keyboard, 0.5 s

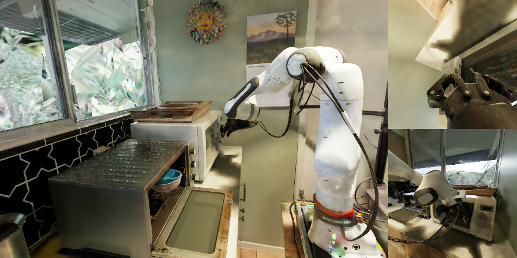R 188 333 1221, -29 83 47, -86 -2 -51, 41. Camera 499, -1 23 97, 100 4 0

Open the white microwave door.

> a10 w21 x1
